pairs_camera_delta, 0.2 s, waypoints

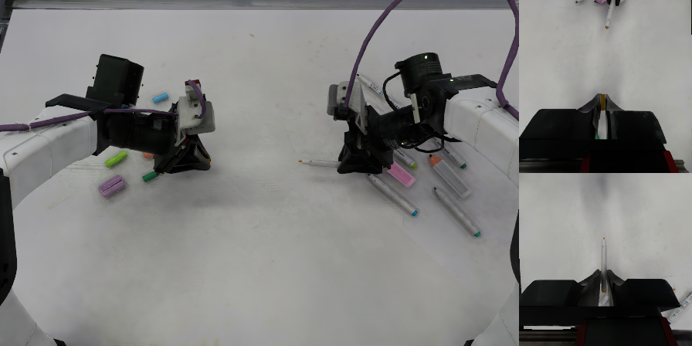R 142 -21 802, -76 26 60, 12 -85 52, 11. L -94 -23 801, 83 18 53, 11 87 -48, 11. Camera 802, -1 -41 -91

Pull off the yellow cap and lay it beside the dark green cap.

R: position x=+36 y=+35 z=-10 rotation rx=+3.2 ry=+4.5 rz=+9.8 grip=-11 | L: position x=-40 y=+23 z=+0 rotation rx=+1.1 ry=-2.5 rz=-7.6 grip=-11
